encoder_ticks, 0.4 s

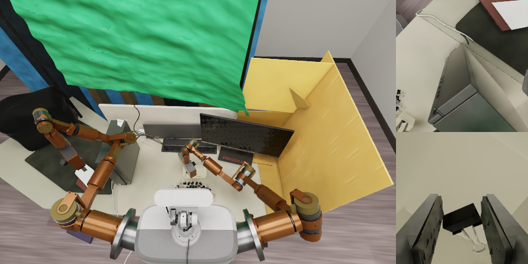R joints 155 -109 -118 -50 23 101 110, 411 41 28, 0 -1 -100, -85 -52 0, 21. L joints -1 89 -125 -118 129 147 -11, 282 534 429, -3 3 -100, 70 71 0, 84. Camera -144 -50 1318, 56 2 -83, 0 -100 -2
3815,805,702,1484,2310,3192,3299,21,2036,3055,625,711,3516,3719,1922,84

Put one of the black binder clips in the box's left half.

3813,803,698,1497,2309,3179,3294,14,2036,3055,625,711,3516,3719,1922,83
